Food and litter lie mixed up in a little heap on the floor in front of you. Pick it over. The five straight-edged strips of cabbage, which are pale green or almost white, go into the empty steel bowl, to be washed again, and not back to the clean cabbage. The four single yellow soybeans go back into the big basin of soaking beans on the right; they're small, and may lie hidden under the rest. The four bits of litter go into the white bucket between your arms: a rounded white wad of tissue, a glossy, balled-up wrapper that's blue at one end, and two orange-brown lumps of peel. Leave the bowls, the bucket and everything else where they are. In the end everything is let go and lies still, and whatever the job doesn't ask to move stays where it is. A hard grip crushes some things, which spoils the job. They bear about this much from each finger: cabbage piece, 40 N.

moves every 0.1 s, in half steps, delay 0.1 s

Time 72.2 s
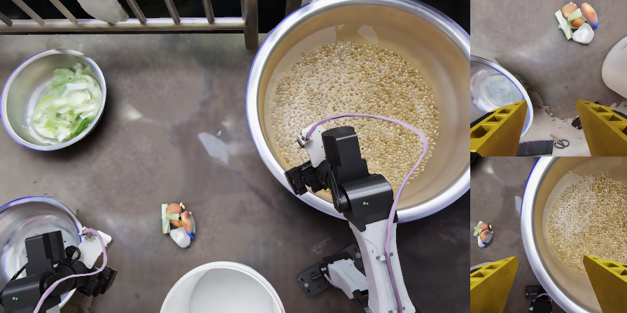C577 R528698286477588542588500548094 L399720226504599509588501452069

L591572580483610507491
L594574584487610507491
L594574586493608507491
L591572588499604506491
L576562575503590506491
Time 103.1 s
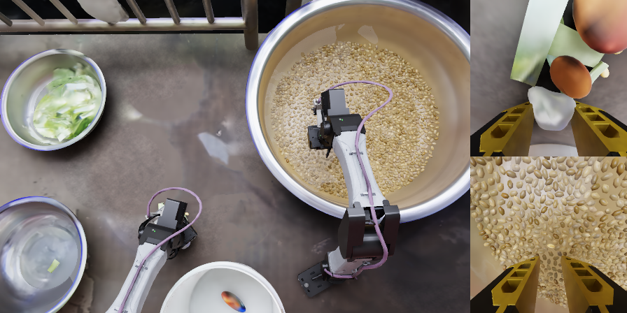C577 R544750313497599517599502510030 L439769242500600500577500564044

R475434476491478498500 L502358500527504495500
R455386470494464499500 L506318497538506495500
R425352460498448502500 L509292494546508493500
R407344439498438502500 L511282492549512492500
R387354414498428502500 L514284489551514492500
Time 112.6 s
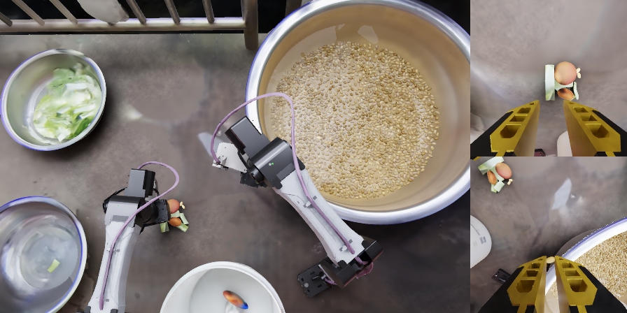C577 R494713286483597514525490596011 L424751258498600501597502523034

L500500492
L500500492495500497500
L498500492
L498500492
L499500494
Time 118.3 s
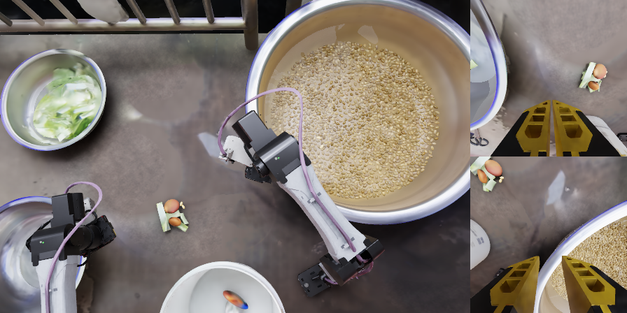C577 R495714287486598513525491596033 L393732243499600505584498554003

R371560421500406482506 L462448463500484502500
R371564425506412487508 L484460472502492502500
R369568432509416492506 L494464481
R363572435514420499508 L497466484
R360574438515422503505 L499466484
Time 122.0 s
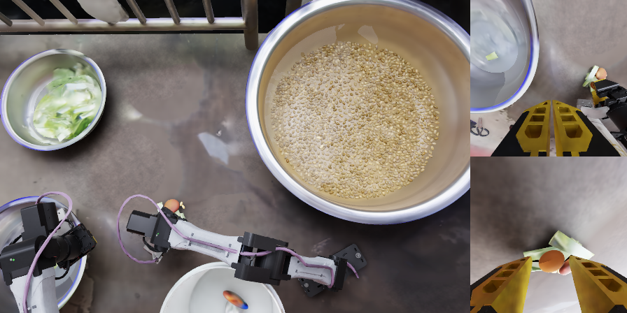C577 R432765253484598512419479555054 L387724238498600507579498561003

R505520507
R507520507
R507520507498500498495
R509522506498500498495
R507518505498500498491
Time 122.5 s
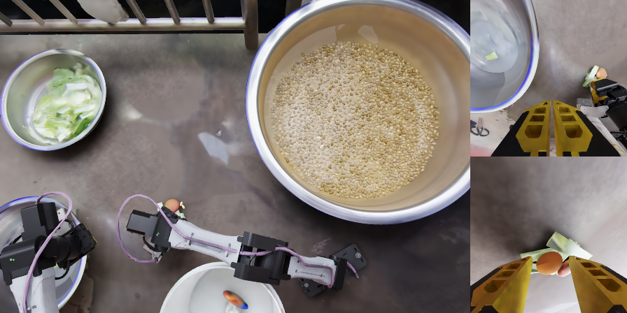C577 R432766254483598513419479555051 L387724238498600507579498561003

R502510502498500500491
R498502498498500502491
R498500498498500502491
R498488498498502502491
R496476499499502504491
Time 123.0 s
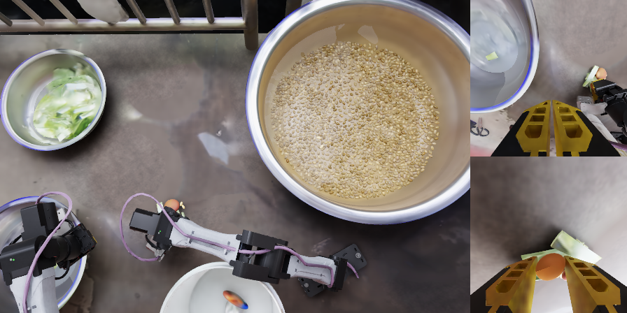C577 R433769254484598512419480556036 L387724238498600507579498561003

R496444499497508507491
R498414498494512509491
R497364494491522514493
R504322491485532519495
R515286481480546524495
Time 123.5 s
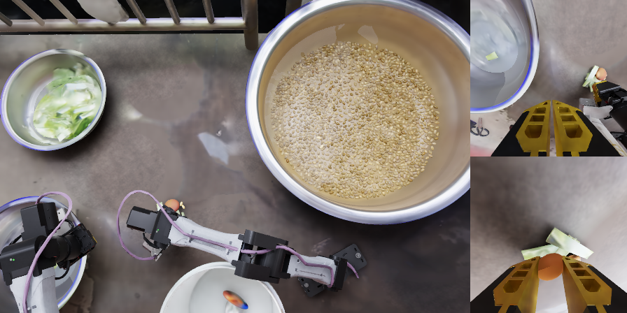C577 R432762254483598510422480560028 L387724238498600507579498561003

R527270472477556527495
R541274461471564528506 L513508504498504498500
R552288451465568527500 L524516510496506499500
R565302436461568528500 L558538523491516498509
R571308427459568528500 L586558536489524498509
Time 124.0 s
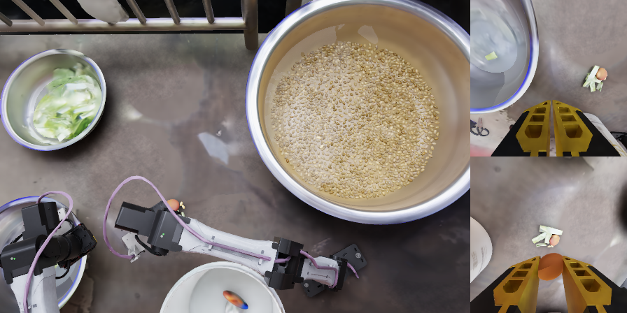C577 R433725250466594505450478583028 L387725239498600506580498561004

R582322407461562528500 L617576548489530496516
R588330385463556530500 L630590552489530496512
R598366367468544523500 L624590551491528498517
R602394364471536518500 L615586549496524499512
R594442386475528509500 L595570539500518498508
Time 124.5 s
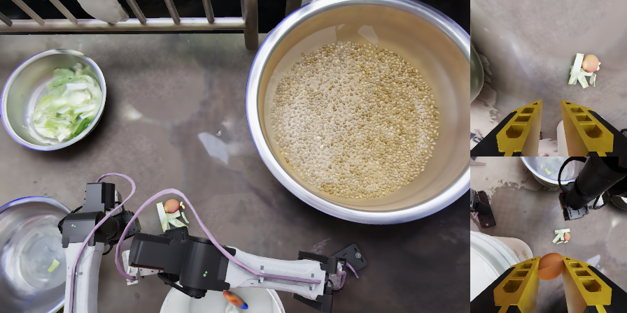C577 R446695232451587499481490598028 L410740249500600499591501541029

R579472411482524501500 L578556534502514500500
R556490444490520500500 L553538522502508500500
R536490466494516501500 L538530515
R524484487499514504500 L520518508
R516476499500512508500 L511508504
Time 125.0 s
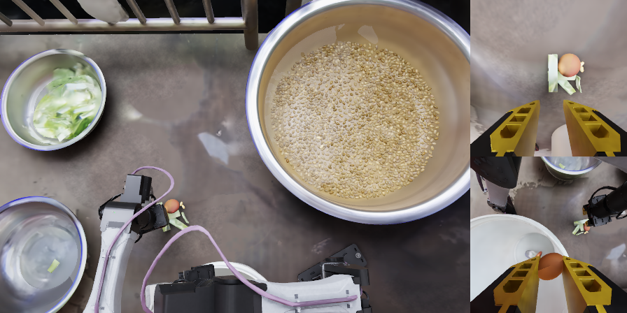C577 R458694215454588493487501599028 L423749254500600499595501532034

R515472501502508510500 L508502500
R513472502502506510500 L506502499
R513472502502506512500 L508502498
R513472502502506512500 L506502499
R510474500502504510500 L506502499
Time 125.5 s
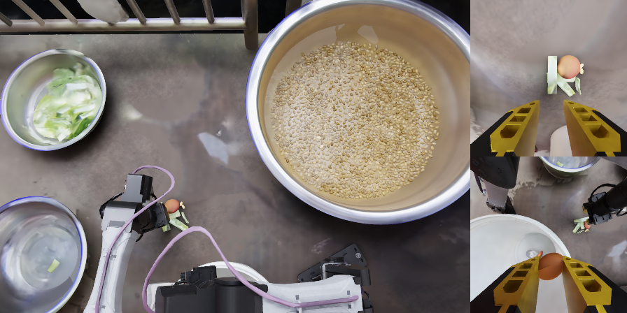C577 R459694215453588494491501600028 L424750255500600500594500533034

R502480502502502508500 L506502499
R496492501 L504502499
R494496501
R494496499
R496498499
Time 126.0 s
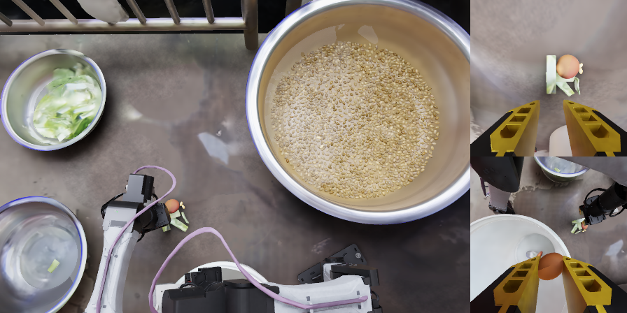C577 R460691215450587496492500600028 L424750254500600500594501534034

R496500499
R496502499
hold
hold
R498504498
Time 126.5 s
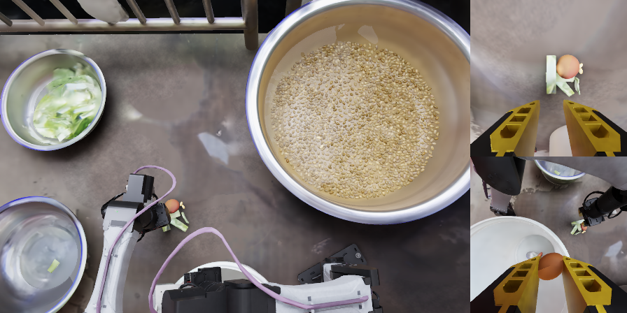C577 R460690215449586496492500600028 L424750255500600500594501534034

R498506498
R498506500
hold
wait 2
R511510486499498496500 L503512493500502500509
R521516473 L506524487500502500509
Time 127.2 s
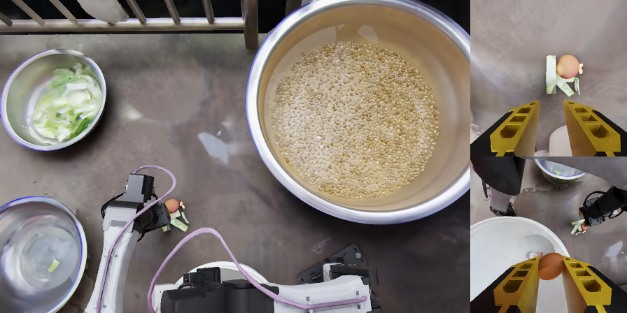C577 R459690215449586496492500600028 L424750255500600500594500534036

R543552447499498484500 L507548482500502500505
R562578433498502478500 L509558482
R571604433496510470500 L507548495508500498500
R567622444497520466500 L507536507514500497500
R557636458497528466500 L505520515516500497500
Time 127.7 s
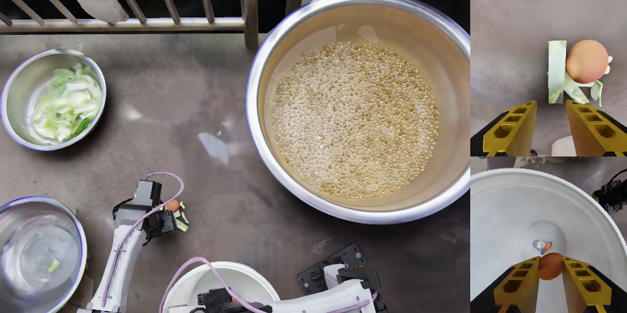C577 R469706202465594493488503599028 L425764249499600493594503533042

R552644463500532467500 L505514515514500497500
R553644467501536471500 L505504513512500498500
R549642470499538476500 L503500507510500498500
R544638473500540480500 L504498501506500499500
R538636476500540482500 L504496501506500499500
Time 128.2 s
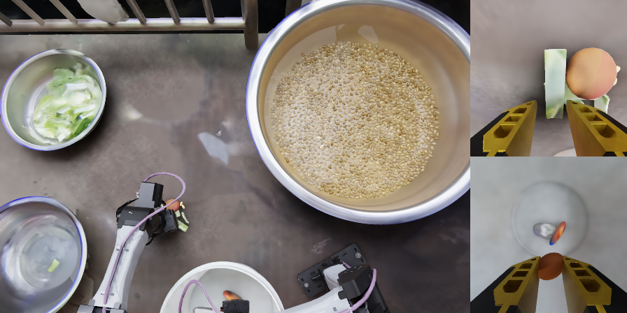C577 R481738194490600498504502600028 L425768251499600497594502533042

R528618478501536485500 L504496501
R523604481500534488500 L504496501
R516572487498526492500 L504496501
R513550491499520494500 L504496501
R509526496499514496500 L504496501504500499495
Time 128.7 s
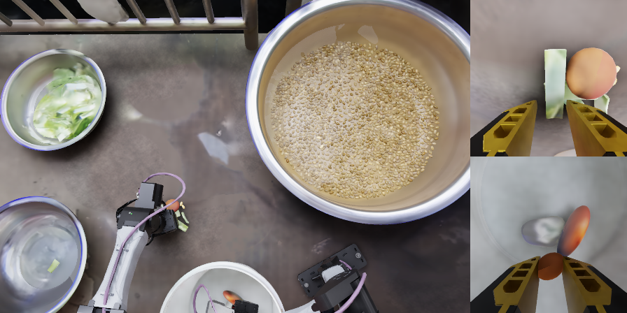C577 R486758190498600500522500598028 L425768251499600498594501533042

R512518500499508496500 L504496501504500499495
R515514505501506496520 L502498500502500500491
R518514507503504493520 L500498500502498500491
R516492511503502495512 L498498498500498500491
R515472513 L495498497498498500491
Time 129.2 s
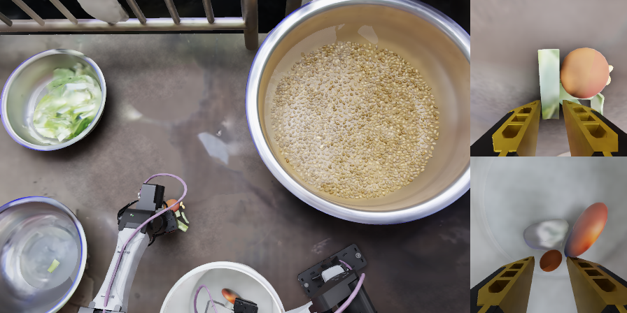C577 R485760188496600498526503597046 L426768251500600500595500532030

R504422520505500503500 L495498497498500500491
R491370526504498511500 L493498495498500500491
R474328536502500522500 L491488496498500502491
R473312548503500526500 L491476496498500502491
R478320563507504525500 L480446494500496502495
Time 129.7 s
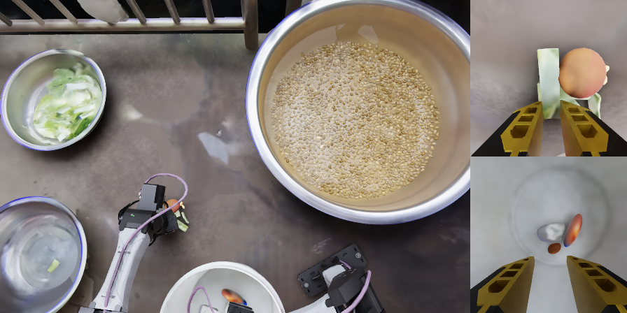C577 R479741189487599496526507596046 L427768252501600500595499532021

R481332571509506525500 L470416492500494502495
R478338578507510527500 L442380487504486501495
R473340583506512531500 L420356485506480501506
R461350595506518531500 L399352473506474501500
R453366605506522529500 L389362465504470501500
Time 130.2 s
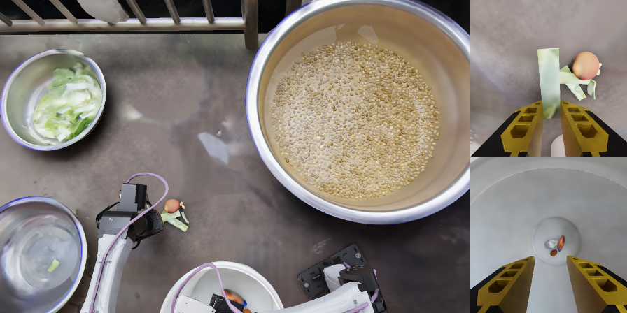C577 R468706200462592496531517594046 L417752250500600502591499540021

R443414615506526519500 L401392460502472502500
R438454620504528509500 L417414461500476500500
R437510624501526496506 L446440472500484500500
R433546627496526489506 L466454480502490500500
R437586618490520482507 L486468489
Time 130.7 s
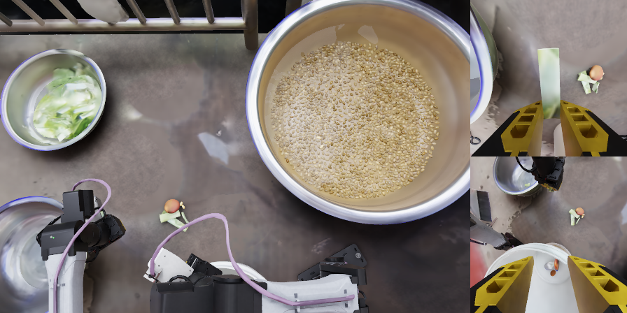C577 R454692224451587507549521585050 L398735245499600504582498557021

R438602610488514480500 L497476494
R439614595486506480505 L500478502
R440624589484502481500 L499480504
R443630582485498485506 L499480504
R444630580484496489500 L499480504
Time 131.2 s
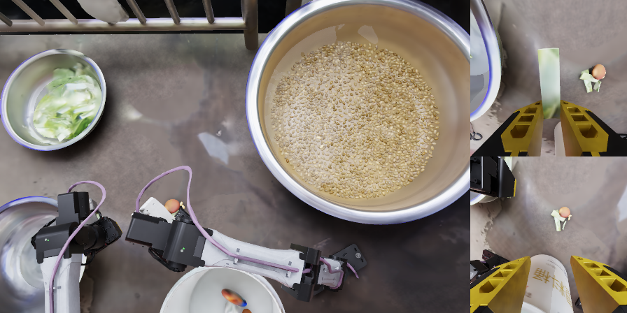C577 R443717247469595505563517575058 L397734243500600503582499558021

R446628578484494493505 L499482504
R446632578485492497500 L500488502
R450616569488492500500 L500494502
R457596559489492506500
R466558543494492509500
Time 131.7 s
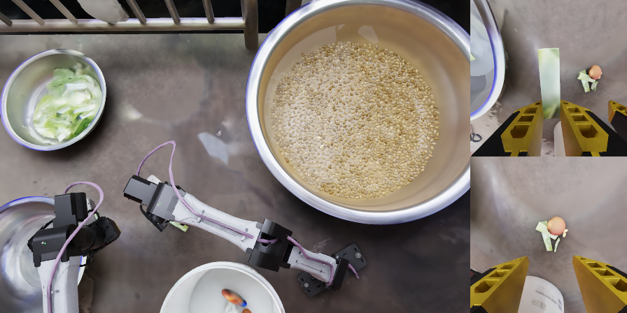C577 R434747262479598495566518573064 L397731244499600506582498558021

R471532530496492511500
R481508518498494509500
R488498511497494507500
R495496505499496504500
hold
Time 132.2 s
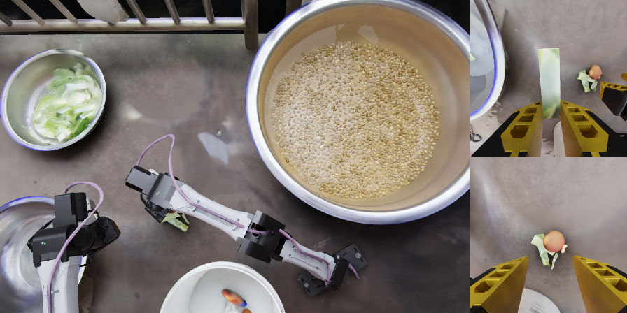C577 R430753267476597493564521574064 L397731244499600506582498558021

hold
R503500504
hold
hold
hold
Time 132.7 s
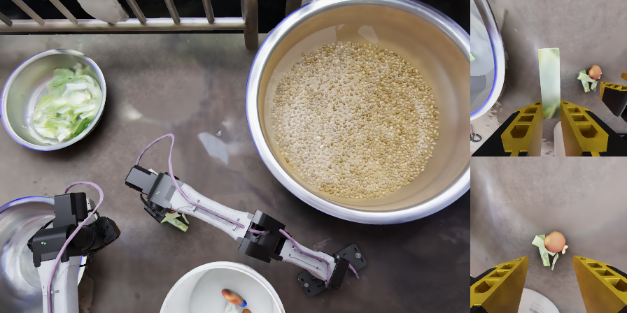C577 R430753267475597493563522575064 L397731244499600506582498557021

hold
hold
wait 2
R502508500495502495500 L485488497504496501500
R502516500492504489500 L470474494509492502500
R503540495489506484500 L428446484522480506500
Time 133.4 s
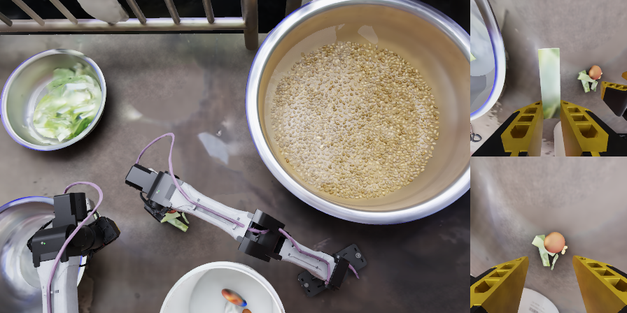C577 R429753267475596492563523575064 L396731244499600506581498558021

R510562490485508476500 L393418476533470510500
R513570485488508478500 L363428468533460512500
R511566484491506483500 L350458462524456510500
R509550484494506489500 L357530467507460503500
R502540489497506494500 L366584473493464497500
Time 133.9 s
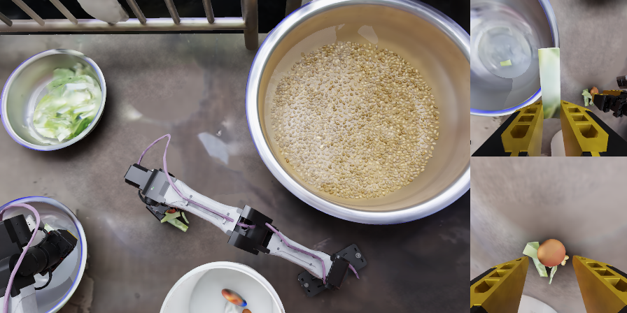C577 R430764267484598486566520572064 L372719237490597521564490576021

R497532493 L388634481484472491500
R494528491 L402668490477476486500
R496520491 L421682493477482484500
R496514491 L432680495479484484500
R500512490 L448654496483488487500
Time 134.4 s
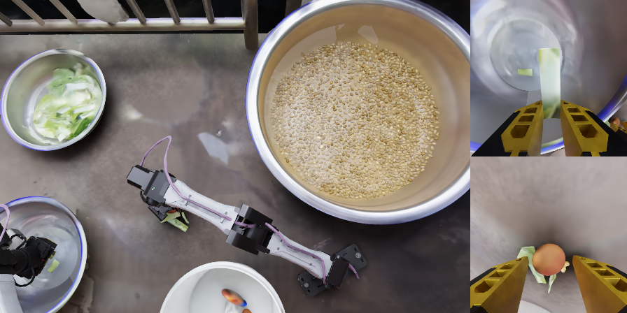C577 R429768267485598486567520571064 L350743232494600508547496588021

R500510490 L461630497488492490500
R500510488497502496495 L478596500491496494500
R502512487497502496495 L488570500493498497500
R502512489498502498491 L498548498
R500508490498500498491 L502536498
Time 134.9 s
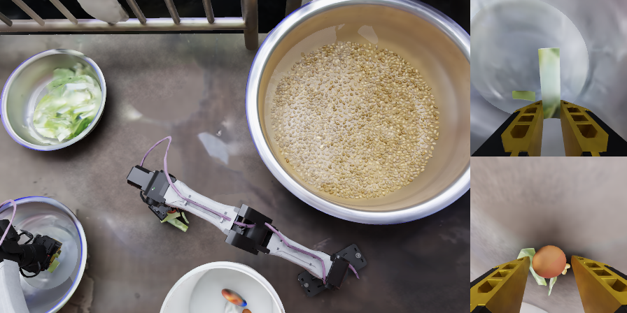C577 R429769267485598486568520571058 L343762231499600502542499591021

R499500494500500500491 L503532493495500497520
R497498496500500500491 L506532491493500495520
R500498498500500500491 L506532491493500495513
R500498500500500500491 L508532488493500495500
R500498500500500500491 L508528490493500495500
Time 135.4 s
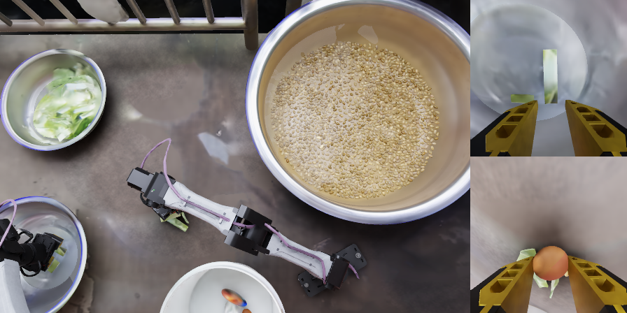C577 R429770266485598486568521570043 L342763232498600502542499591040

R500498500500500500491 L505520493495500497500
R500498500500500500495 L500506498
R500500500500500500495
R500488500502500502495 L504478501502506502500
R500478500503498504506 L509460502506514501500
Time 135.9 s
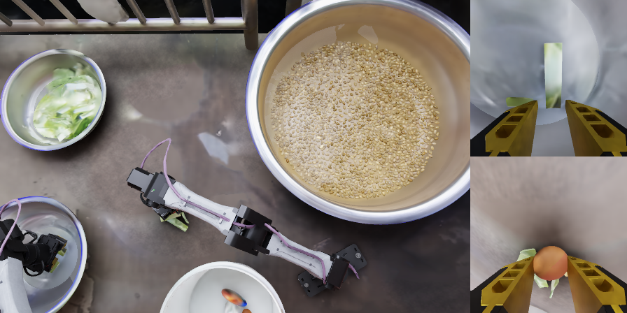C577 R429770266485598486568521570042 L343766231501600500542500591040

R502446498506496509500 L526412507513532504500
R503414495509494515500 L543364514522550506500
R509364484514488522500 L570322525529572511500
R510322478520480531500 L594302535533586514500
R514294465526472540500 L623332543527600513500
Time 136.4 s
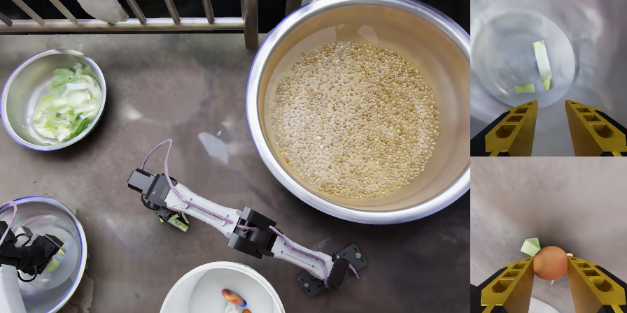C577 R431762263483598486566521572042 L347752232498600506561496579040

R518288458531466543500 L635368545521608512500
R529298448535460542500 L643416544510612510500
R532312443537456544500 L645448541502614510500
R541324437541450543500 L645470541498614509500
R544328432543448545500 L645482541496614509500
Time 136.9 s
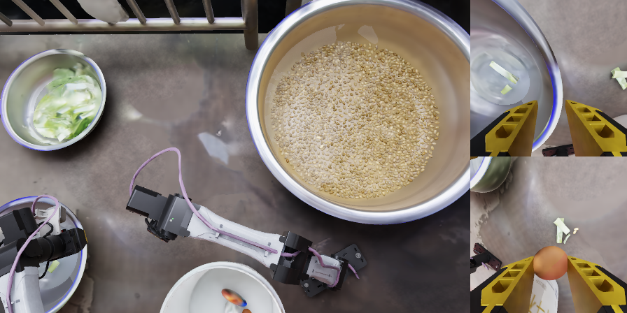C577 R437726251463593494543523587042 L373736240500599513597497523040

R549332425548442550500 L641502542494614509500
R551336419553440553500 L638524540489612508500
R556356412557434552500 L636542541487612509496
R556370410559432552500 L636548541489612508500
R546408424555436542500 L636546541494612509495
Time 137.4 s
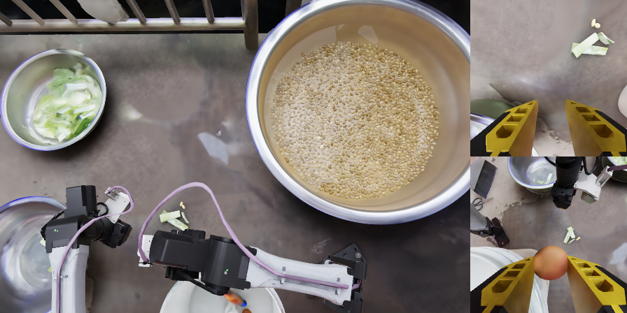C577 R449698231441581496502506600042 L403741249503600505588499453038

R537436438552444535500 L637544543496610509500
R519462464542460527500 L620538540499598506500
R510474480533472522500 L605534537501586506500
R500472498522486518500 L572520523501564504500
R497468507516494517500 L548508517502546502500
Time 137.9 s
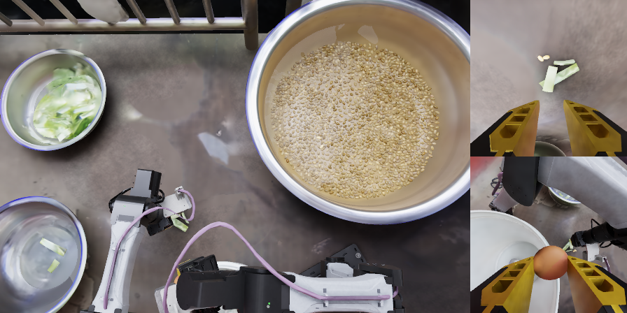C577 R456692218434574492470484594042 L429752257500600500543500410035

R496466509512498518500 L522496510502528500500
R496466509510500518500 L511490504502516500500
R495466507507500517500 L508490500502510500500
R497466507505500517500 L508490498500506500500
R497470507505500513500 L508490498
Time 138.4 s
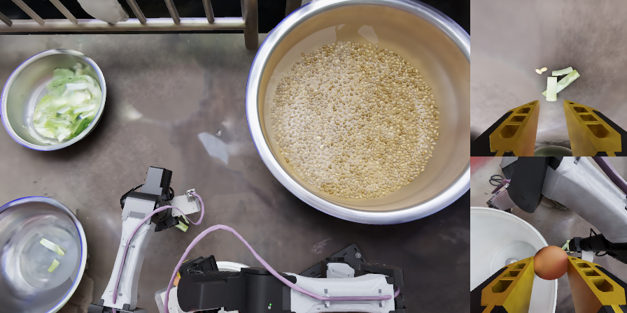C577 R456691218432573494469479593042 L432753259499600501529501404035

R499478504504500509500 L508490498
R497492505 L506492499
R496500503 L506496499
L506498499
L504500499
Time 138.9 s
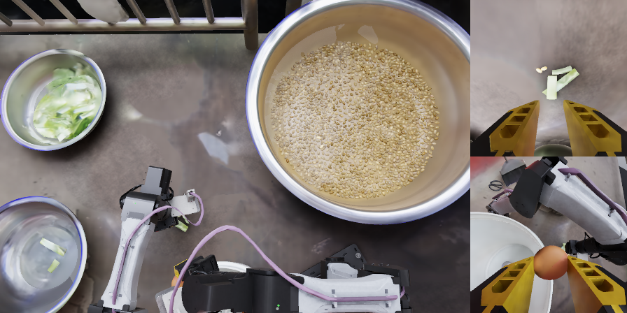C577 R456688219428569495470475592042 L432752259499600501528501404035

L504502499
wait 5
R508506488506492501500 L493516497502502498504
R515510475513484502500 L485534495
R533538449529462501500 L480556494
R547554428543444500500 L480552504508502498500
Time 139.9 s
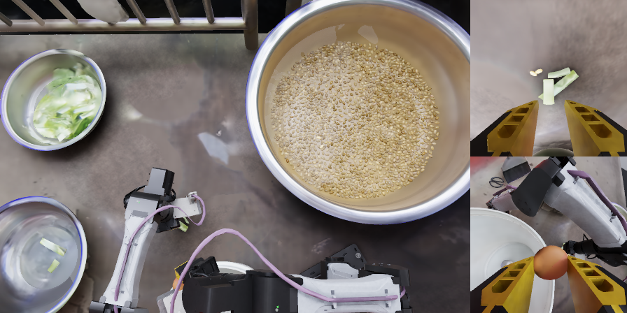C577 R457690217429570494465473590042 L432759257498600496527497404038

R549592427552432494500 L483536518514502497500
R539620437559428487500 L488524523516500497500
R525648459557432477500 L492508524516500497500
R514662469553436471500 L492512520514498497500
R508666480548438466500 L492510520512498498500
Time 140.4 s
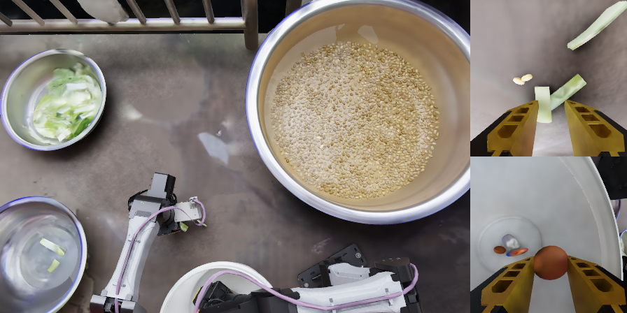C577 R466714204443581489429458556042 L430767255498600495525496403038

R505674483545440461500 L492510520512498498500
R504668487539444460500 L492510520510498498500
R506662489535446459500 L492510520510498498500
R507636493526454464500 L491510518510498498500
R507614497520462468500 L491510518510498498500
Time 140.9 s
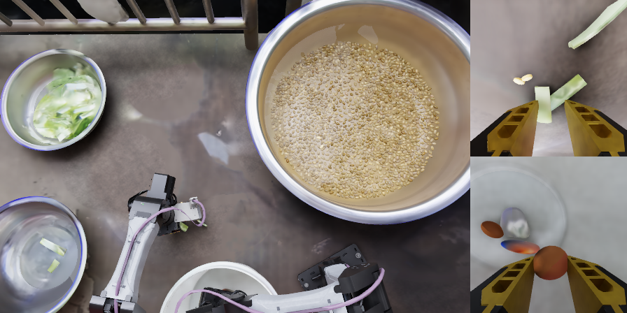C577 R467748201471596496406472518042 L430767255498600496525496403038

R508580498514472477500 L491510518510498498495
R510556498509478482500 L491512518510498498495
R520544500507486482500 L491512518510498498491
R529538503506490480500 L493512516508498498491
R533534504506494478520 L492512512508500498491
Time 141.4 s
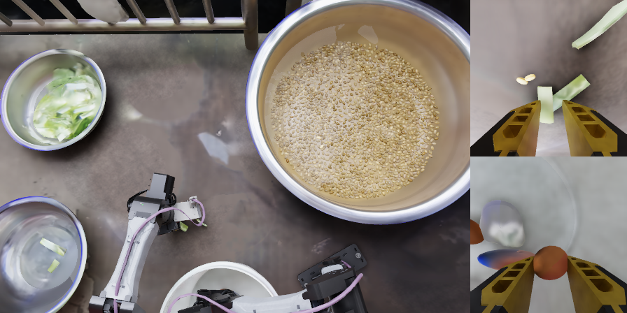C577 R463757200475597498403475504042 L430767256499600498525498403029

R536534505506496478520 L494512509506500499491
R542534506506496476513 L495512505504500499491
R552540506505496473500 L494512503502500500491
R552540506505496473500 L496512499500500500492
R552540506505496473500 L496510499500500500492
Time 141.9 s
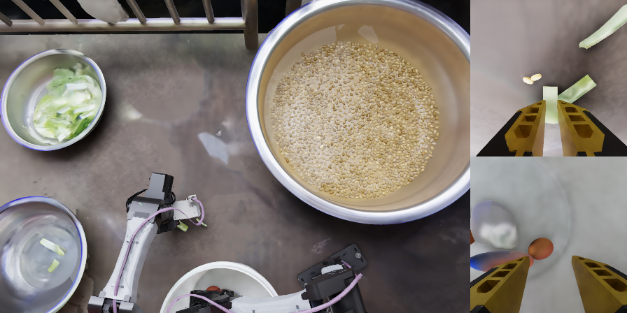C577 R461756200472596498404472503061 L430767258499600500525500403015

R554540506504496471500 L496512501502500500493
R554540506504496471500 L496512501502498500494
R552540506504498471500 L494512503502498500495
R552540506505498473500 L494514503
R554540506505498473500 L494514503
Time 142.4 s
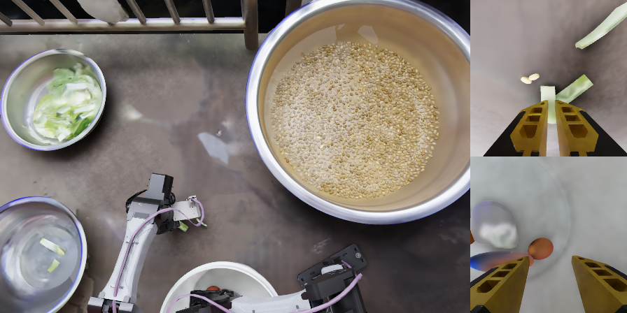C577 R461756200472596498404472503061 L430767257500600500525500403009

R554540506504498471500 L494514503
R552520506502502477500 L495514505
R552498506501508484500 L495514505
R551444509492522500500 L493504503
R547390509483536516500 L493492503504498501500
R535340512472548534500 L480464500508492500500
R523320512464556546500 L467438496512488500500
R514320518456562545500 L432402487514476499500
